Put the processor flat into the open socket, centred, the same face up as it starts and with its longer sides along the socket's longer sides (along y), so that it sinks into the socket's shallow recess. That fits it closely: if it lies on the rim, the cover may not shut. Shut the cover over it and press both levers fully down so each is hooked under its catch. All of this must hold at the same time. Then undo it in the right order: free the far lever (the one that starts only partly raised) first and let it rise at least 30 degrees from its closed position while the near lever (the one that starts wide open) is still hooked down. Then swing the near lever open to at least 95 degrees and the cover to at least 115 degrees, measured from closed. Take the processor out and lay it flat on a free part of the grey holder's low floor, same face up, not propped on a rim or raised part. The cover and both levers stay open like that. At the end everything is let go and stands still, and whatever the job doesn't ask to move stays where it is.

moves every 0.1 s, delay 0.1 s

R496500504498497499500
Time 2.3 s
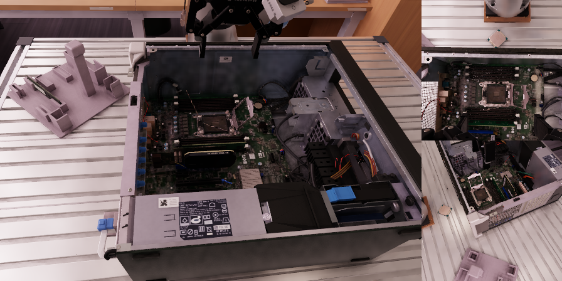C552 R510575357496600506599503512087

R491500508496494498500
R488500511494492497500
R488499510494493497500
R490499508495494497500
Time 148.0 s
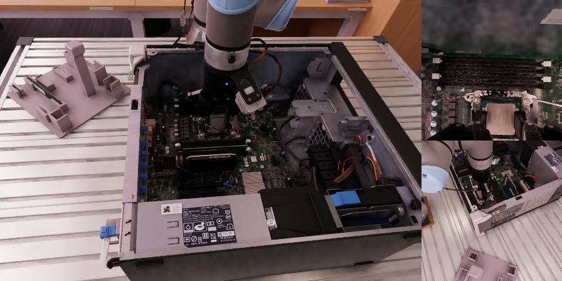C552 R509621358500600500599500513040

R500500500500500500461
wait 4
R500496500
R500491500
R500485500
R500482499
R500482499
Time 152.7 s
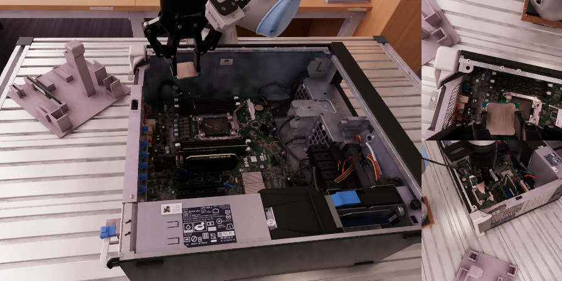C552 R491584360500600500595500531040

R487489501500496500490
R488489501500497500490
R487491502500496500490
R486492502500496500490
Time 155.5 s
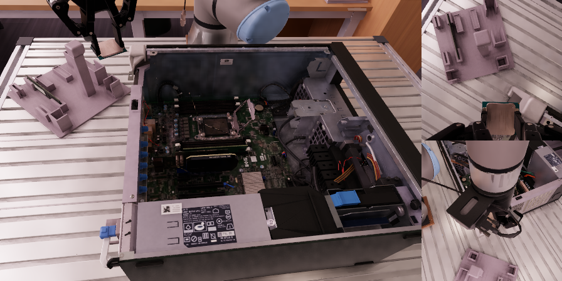C552 R455579364500600500579500561039

R488504501500497500490
R490506501500497500490
R490509500500497500490
R487512502500496499490
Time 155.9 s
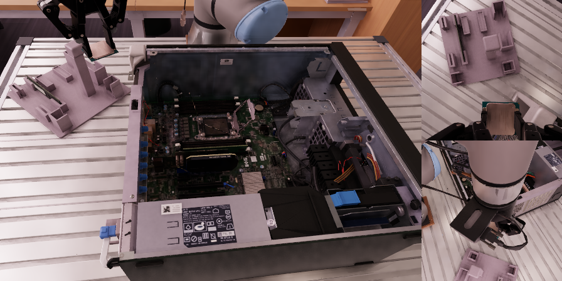C552 R451580364499600500577501564039

R491510501500497499490
R492510501500497500490
R492513501500497500490
R491516502501497500490
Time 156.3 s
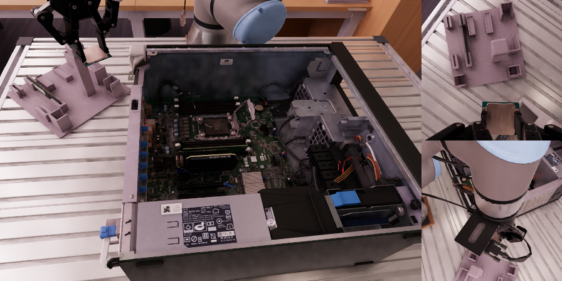C552 R448584365499600499574501567039

R491516501501497499490
R492516501501497499490
R492516501500497499490
R492516501500497500490
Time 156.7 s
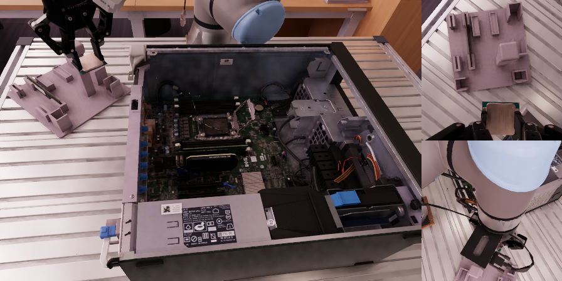C552 R444589365500600500571500570039

R492516501500497500490
R492517501500497500490
R492517502500497499490
R492517501500497499490
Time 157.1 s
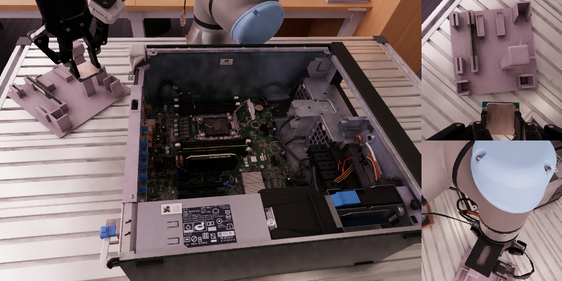C552 R441594365500600500569500573039

R495512501
R495512501500498500490
R494513501500497500490
R492517501500496500490
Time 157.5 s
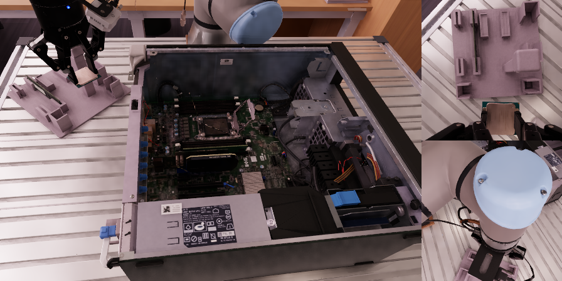C552 R439599366500600500566501575039

R493517501501497499490
R493516502500497499490
R493515501
R493514501500497500490
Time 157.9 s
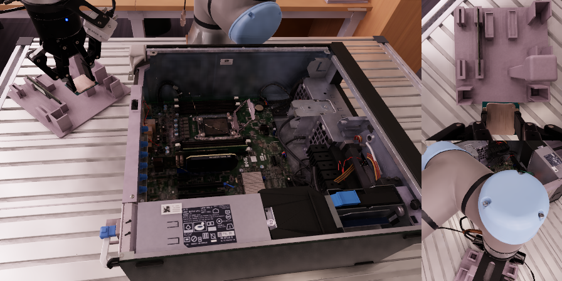C552 R436603366500600500564500577039

R495513501
R495513502501497500490
R496511501
R497511501
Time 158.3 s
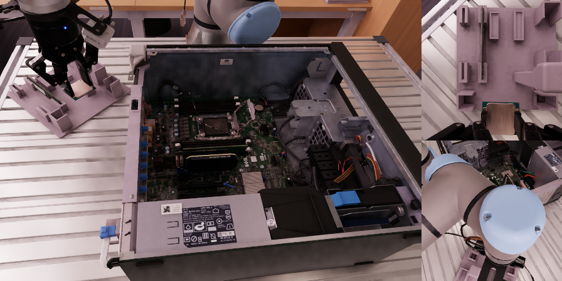C552 R434607366500600500561500579039

R498510501500499499490
R497509501
R497508500
R498507500500499500490
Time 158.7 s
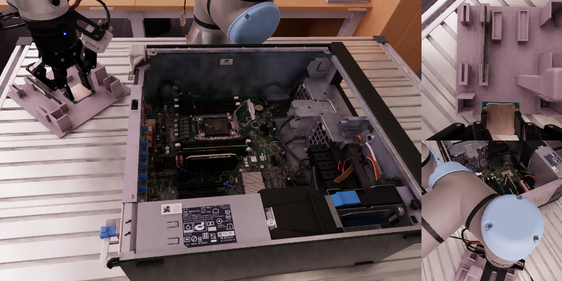C552 R433609366500600500561500579039

R498507500
R499507501
R500507501
R500506501
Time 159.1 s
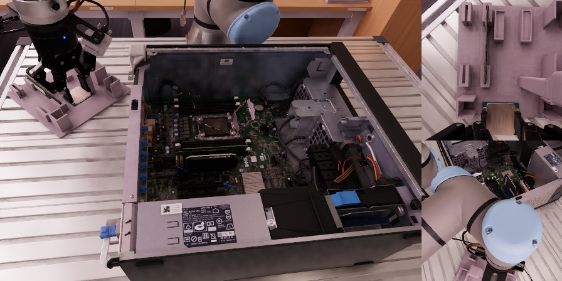C552 R432611366500600500560500580039

R500506500
R500505500
R501505500
R501505501
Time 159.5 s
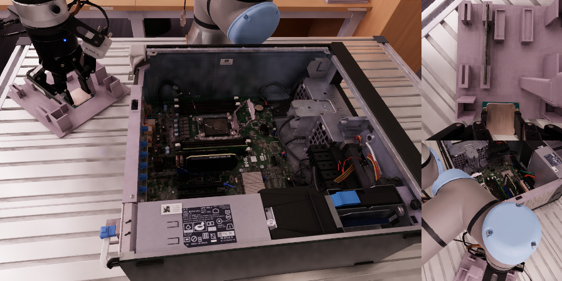C552 R432612366500600500560500580039

R501505501
R500505500
R500505500
R500505500
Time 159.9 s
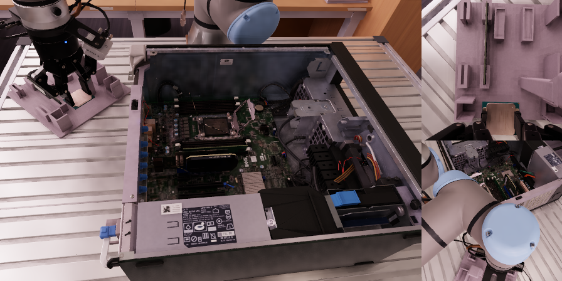C552 R432613366500600500560500580039

R500504500
R501505501500499499490
R501505501
R501505501
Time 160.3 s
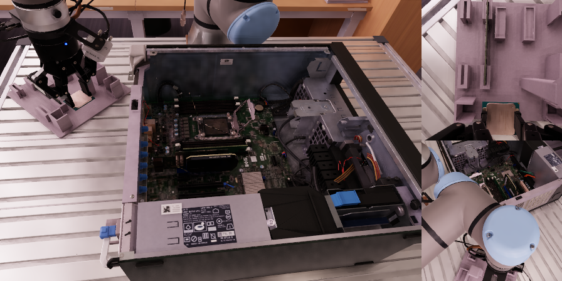C552 R432614366500600500559500580039

R500503500
R500503500
R500502500
R501502500
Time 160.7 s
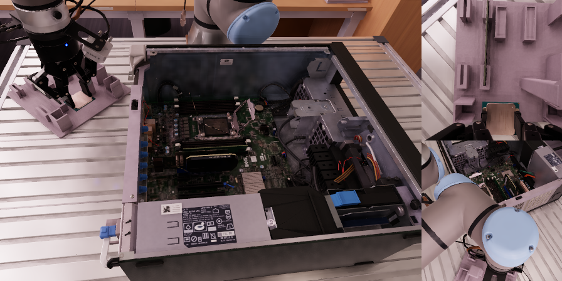C552 R432615366500600500559500580039

hold
hold
R500505501
R499508502
R499510503
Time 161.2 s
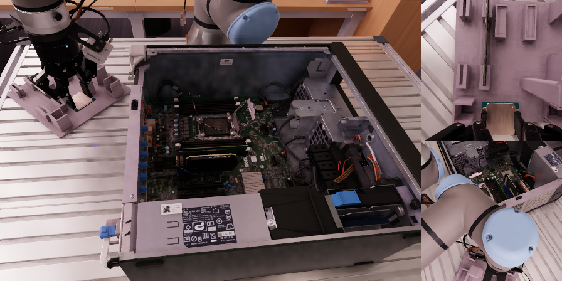C552 R432617367500600500559500581039

R499509502
R500508502
R499507502
R500506502
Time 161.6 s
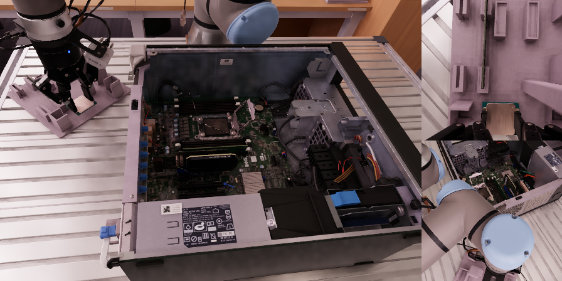C552 R432619367500600500559500581039

R499506502
R500506501
R499505501
R500504501
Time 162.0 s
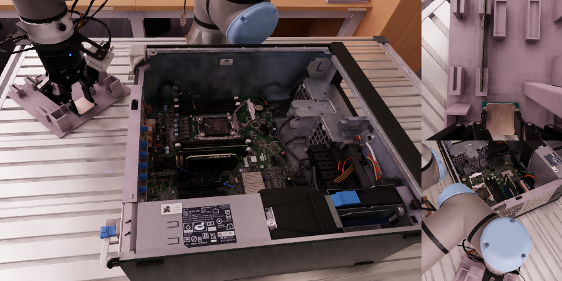C552 R431621368500600500559500580039

R500503501
R500503501
R500503501
R500503501
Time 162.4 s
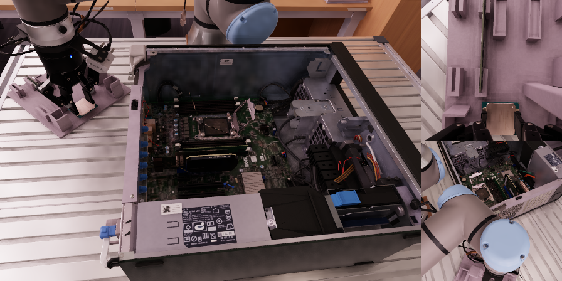C552 R431622368500600500559500580039

R500503501
R500503500
R500503501
R500502500
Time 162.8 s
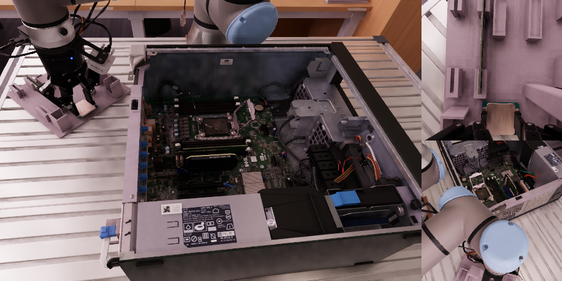C552 R431623368500600500559500580039

R500502501
R500503500
R500503500
R500503500
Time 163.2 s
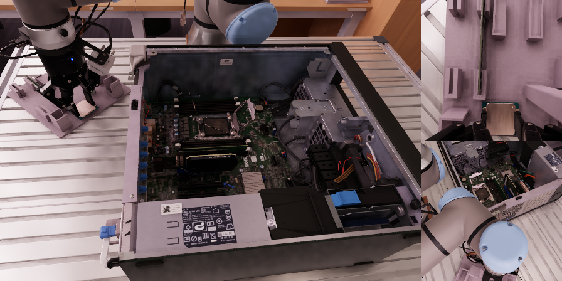C552 R431624368500600500559500580039

R500503501
R500503501
R501502501
hold
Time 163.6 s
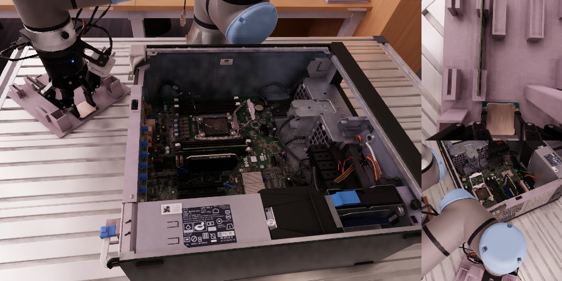C552 R431625369500600500559500580039

hold
hold
R501500500500500500514
R500500500500500500511
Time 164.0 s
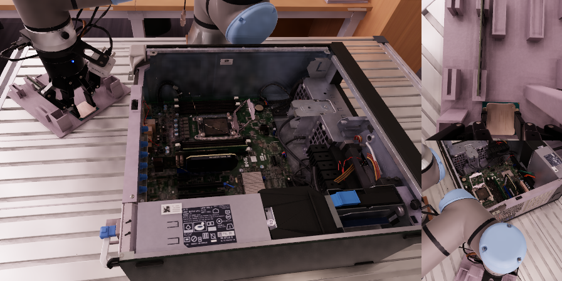C552 R431625369500600500559500580039

R500500500500500500511
R500500500500500500506
hold
hold
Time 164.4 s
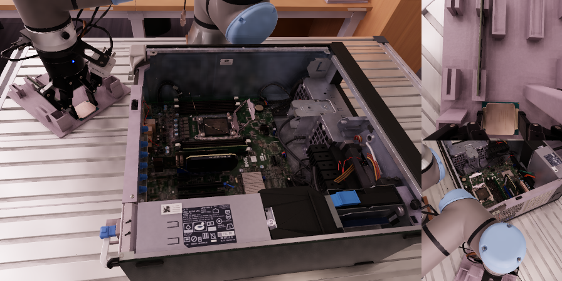C552 R431625369501600500559500581050

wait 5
R500494499
R501488499
R500482498
R500483498
R500483497
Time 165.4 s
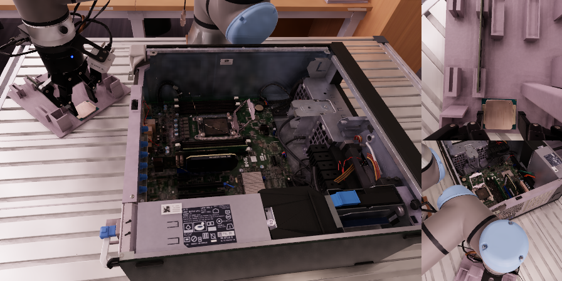C552 R432620368501600500559499581050

R501483497
R501481496
R501482497
R501481496
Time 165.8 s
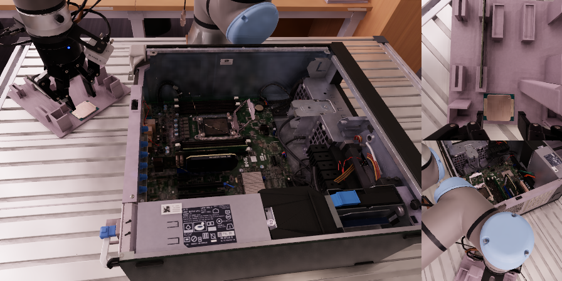C552 R432615368501600500559499581050

R501482497
R501481496
R501482497
R500488497
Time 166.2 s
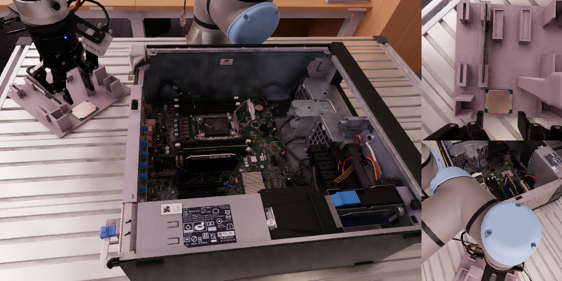C552 R433609366501600500559499581050

R499494499
R499498499
R499498500
R499498499
R499498500
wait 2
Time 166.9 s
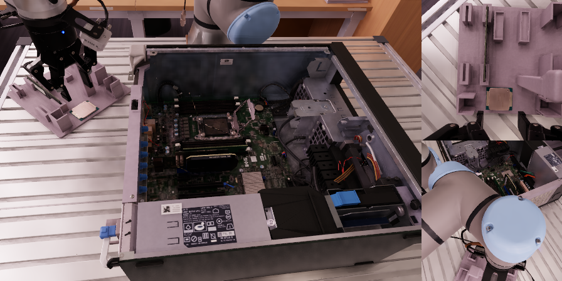C552 R433608366501600500559500580050

hold
hold
hold
hold
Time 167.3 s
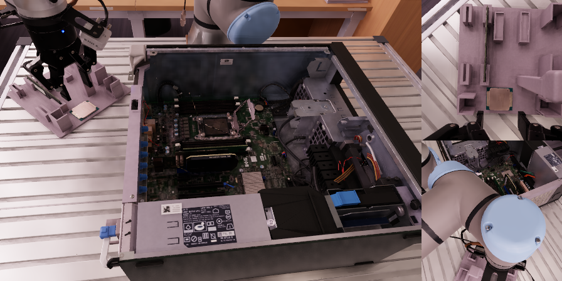C552 R433608366500600500559500580050

hold
hold
hold
hold
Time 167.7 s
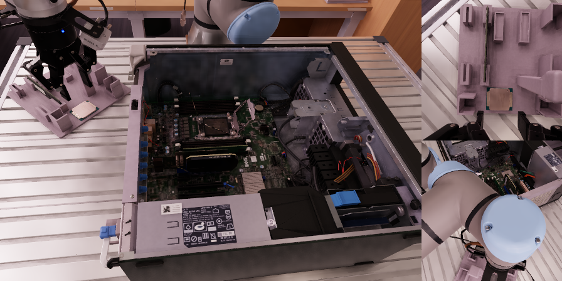C552 R433608366500600500559500581050

hold
hold
hold
hold
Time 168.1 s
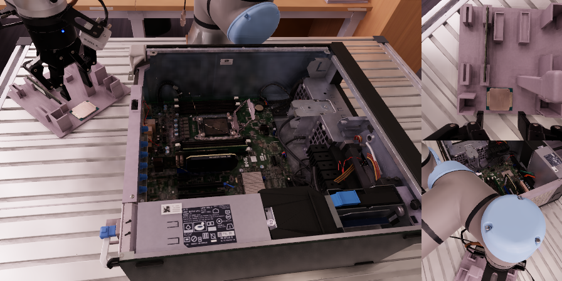C552 R433608366500600500559500581050

done
